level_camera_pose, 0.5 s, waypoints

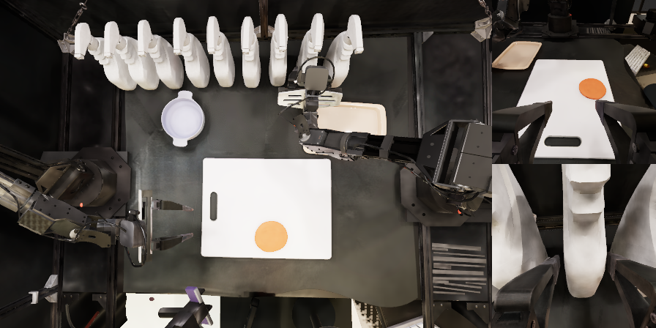R 107 771 294, 3 42 91, 100 0 -3, 49. L -179 683 -87, 92 40 0, 1 -1 -100, 49. Camera 856, -7 100 7, 100 7 0
R527693323503542591600500497049 L455671228592540500501499400049

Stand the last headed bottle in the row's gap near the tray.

R527690317503542591600500497050 L455671228591540500501500400050
